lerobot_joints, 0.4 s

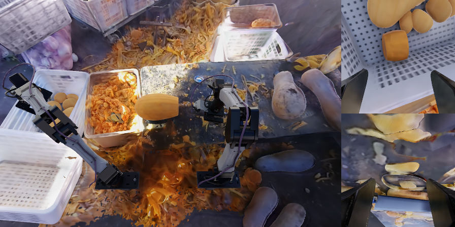R joints 0 105 74 -59 -6 -85, 323 -272 304, -1 11 -99, 99 -11 -2, 69. L joints 47 137 129 -47 -10 -23, 379 684 355, 25 53 -81, 94 -32 9, 87. Camera -148 -10 1193, 49 -1 -87, -1 -100 0
{"right_j1.pos": -0.5, "right_j2.pos": 104.8, "right_j3.pos": 73.8, "right_j4.pos": -59.4, "right_j5.pos": -6.1, "right_j6.pos": -84.5, "right_grip.pos": 80, "left_j1.pos": 47.3, "left_j2.pos": 136.8, "left_j3.pos": 128.5, "left_j4.pos": -47.0, "left_j5.pos": -10.0, "left_j6.pos": -22.9, "left_grip.pos": 100}

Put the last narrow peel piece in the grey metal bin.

{"right_j1.pos": -1.1, "right_j2.pos": 105.4, "right_j3.pos": 71.9, "right_j4.pos": -57.2, "right_j5.pos": -5.0, "right_j6.pos": -85.6, "right_grip.pos": 81, "left_j1.pos": 47.3, "left_j2.pos": 136.8, "left_j3.pos": 128.5, "left_j4.pos": -47.0, "left_j5.pos": -10.0, "left_j6.pos": -22.9, "left_grip.pos": 100}
